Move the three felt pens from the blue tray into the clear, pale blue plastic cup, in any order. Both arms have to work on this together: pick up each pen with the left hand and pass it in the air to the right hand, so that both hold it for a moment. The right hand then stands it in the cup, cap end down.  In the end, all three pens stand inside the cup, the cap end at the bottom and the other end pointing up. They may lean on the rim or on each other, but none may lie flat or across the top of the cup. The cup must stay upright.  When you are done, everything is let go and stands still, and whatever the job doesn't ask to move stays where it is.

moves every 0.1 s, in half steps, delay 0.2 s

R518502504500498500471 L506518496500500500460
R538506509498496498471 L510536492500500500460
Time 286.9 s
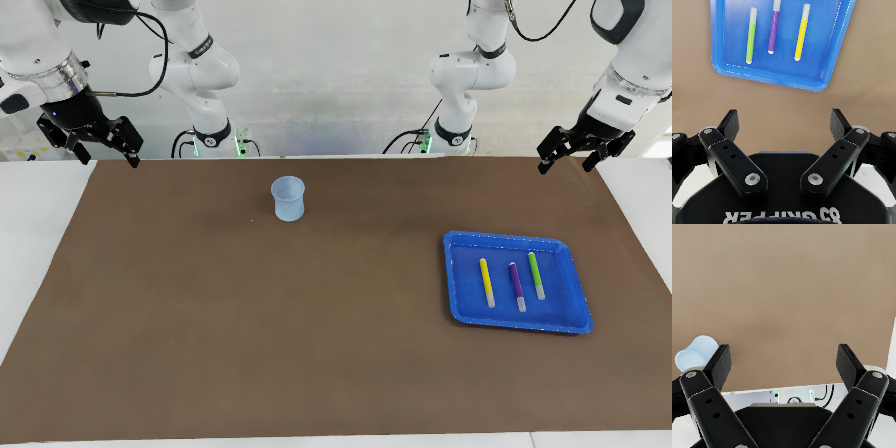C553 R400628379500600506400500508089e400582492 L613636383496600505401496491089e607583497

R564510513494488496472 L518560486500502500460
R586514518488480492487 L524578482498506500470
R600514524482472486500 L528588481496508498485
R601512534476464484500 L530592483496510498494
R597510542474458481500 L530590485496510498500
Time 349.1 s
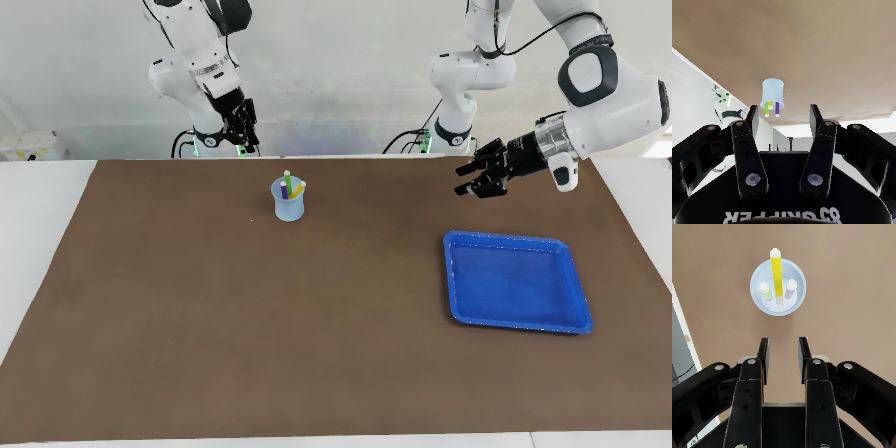C553 R453662429528596491476498403028e386588545 L567651391431571517476500403053e607583497

R502492506
R502492502
R502494502
R502494500
R502494500
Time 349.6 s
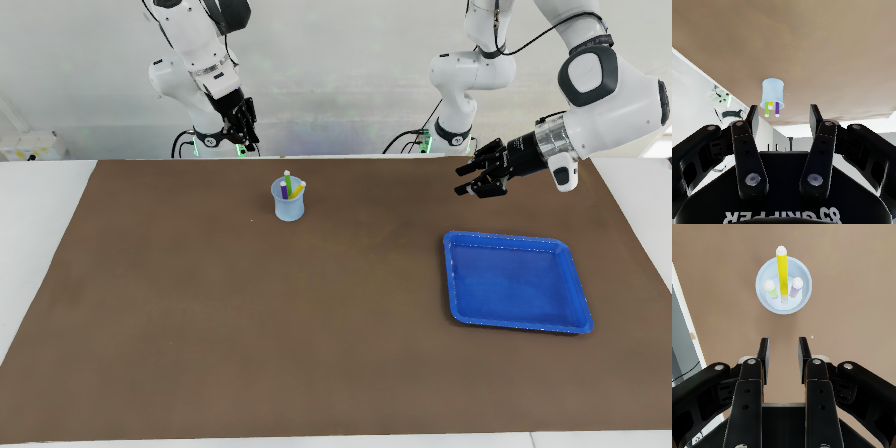C553 R452662430528596493476500403028e386588545 L567651391431571517476500403053e607583497

R502496500
R500496500
hold
hold
hold
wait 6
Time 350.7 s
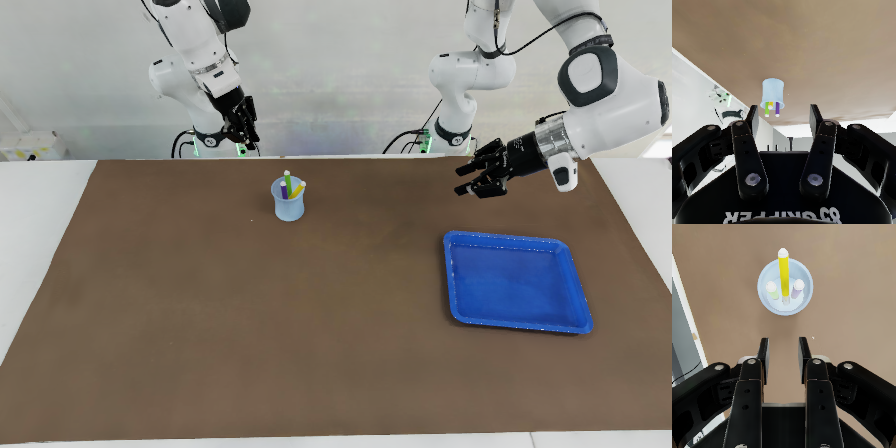C553 R453661431528596494477500403028e385588545 L567651391431571517476500403053e607583497

hold
hold
hold
hold
hold
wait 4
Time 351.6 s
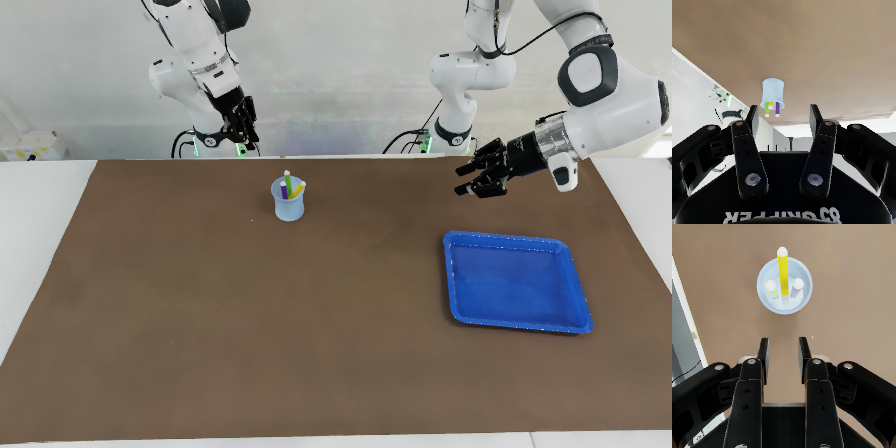C553 R453661431528596493477500403028e385588545 L567651391431571517476500403053e607583497

hold
hold
hold
hold
hold
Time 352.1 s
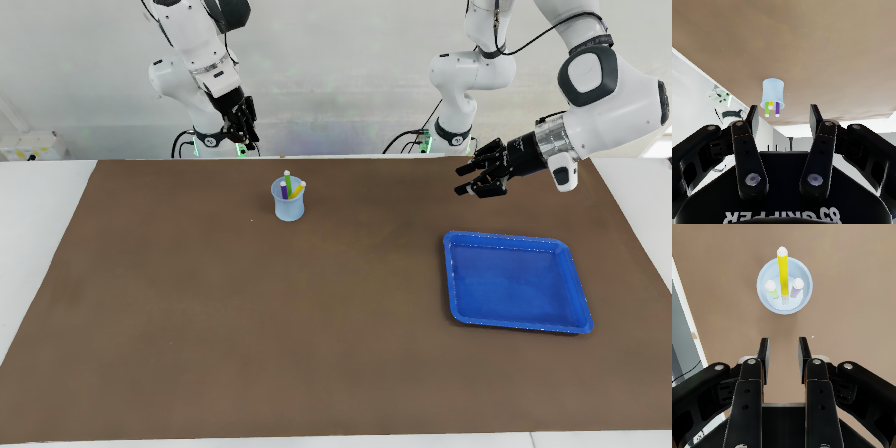C553 R453661431528596493476500403028e385588545 L567651391431571517476500403053e607583497

done
